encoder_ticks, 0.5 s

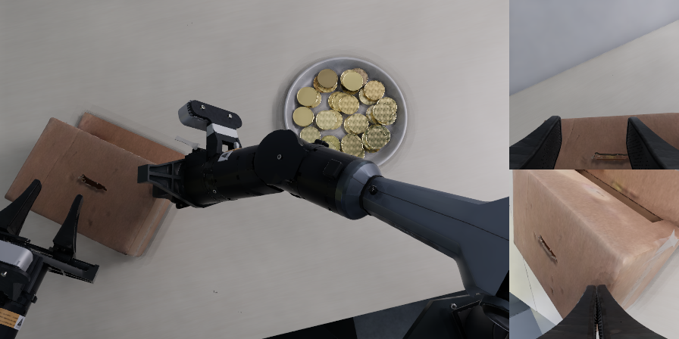R joints 38 113 -67 77 25 -9, 278 110 124, 14 73 -66, -13 -65 -75, 0. L joints 15 71 -7 56 -54 -15, 278 229 188, 86 -44 -27, -50 -85 -19, 45. Camera 144 7 769, 20 -4 -98, -20 -98 0
2486,3329,1282,2919,2331,1949,0,2214,2858,1965,2683,1438,1874,45

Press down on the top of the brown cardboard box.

2476,3219,1316,2926,2332,1954,0,2224,2815,1980,2676,1441,1871,46
